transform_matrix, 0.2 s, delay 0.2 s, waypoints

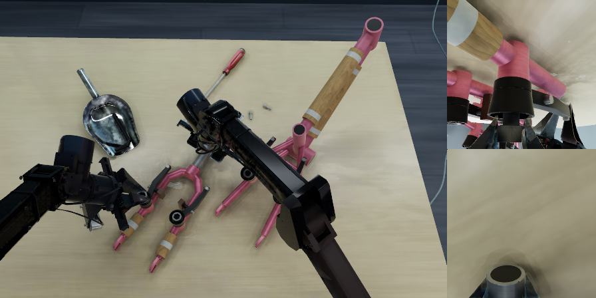R 473 27 19, 31 6 -95, -49 -84 -22, 25. L 318 169 78, 22 -59 -78, 92 38 -3, 20. Camera -11 -6 849, 50 0 -86, 0 -100 0
right matrix: 0.815 -0.490 0.309 0.473 -0.532 -0.844 0.064 0.027 0.230 -0.217 -0.949 0.019; gripper: 0.025
left matrix: -0.314 0.925 0.215 0.318 0.715 0.379 -0.587 0.169 -0.625 -0.030 -0.780 0.078; gripper: 0.020

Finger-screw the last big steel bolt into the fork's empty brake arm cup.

right matrix: 0.811 -0.498 0.307 0.473 -0.541 -0.838 0.067 0.027 0.225 -0.220 -0.949 0.019; gripper: 0.000
left matrix: -0.308 0.925 0.222 0.319 0.719 0.379 -0.582 0.170 -0.623 -0.020 -0.782 0.075; gripper: 0.025
